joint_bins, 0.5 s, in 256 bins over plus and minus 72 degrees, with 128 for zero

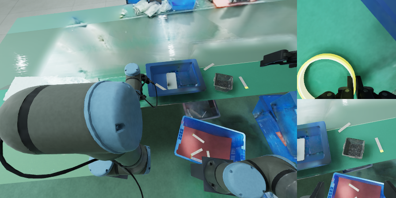R joints -73 -54 -111 -78 84 15, 374 -337 437, 48 1 -88, 2 -100 -1, 88. L joints -82 -98 -135 -37 91 38, 408 209 18, 0 0 -100, -51 -86 0, 7. Camera 23 44 797, 44 11 -89, 12 -99 -7

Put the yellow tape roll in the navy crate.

128 128 128 128 128 128 255 128 139 133 111 128 128 0
